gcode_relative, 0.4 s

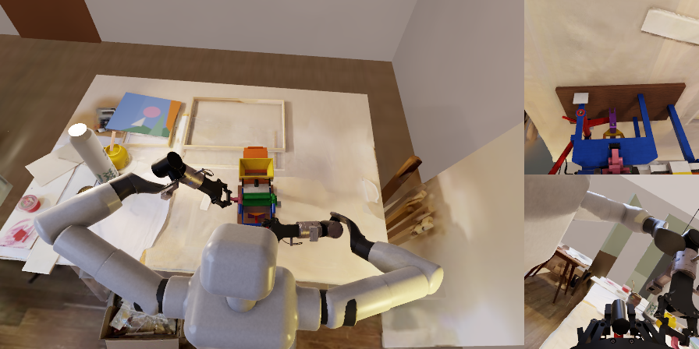R 240 -24 200, -21 95 22, 86 8 50, 19. L 372 96 182, 6 -64 -77, 100 9 0, 40. Camera -195 -36 1152, 57 1 -82, 6 -100 3

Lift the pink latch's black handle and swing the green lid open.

T1 G91 G1 X0.0 Y0.0 Z0.0 A0.0 B0.0 C0.0 S6.4
T2 G91 G1 X1.0 Y-4.0 Z6.4 A0.0 B0.0 C0.0 S28.4
